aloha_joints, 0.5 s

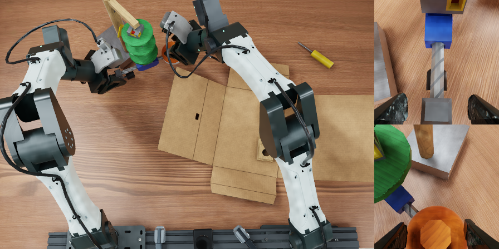R joints 25 138 118 -30 -30 -32, 517 78 107, 29 71 -65, 92 -39 0, 52. L joints 12 126 92 -48 46 77, 453 235 72, 26 -65 -71, -92 -38 1, 47. Camera 20 2 890, 32 4 -95, -1 -100 -5
[0.216, 2.203, 1.605, -0.842, 0.798, 1.353, 0.50, 0.438, 2.417, 2.058, -0.531, -0.532, -0.559, 0.55]

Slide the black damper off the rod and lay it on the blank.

[0.216, 2.204, 1.605, -0.842, 0.798, 1.353, 0.03, 0.439, 2.418, 2.060, -0.531, -0.527, -0.554, 0.54]
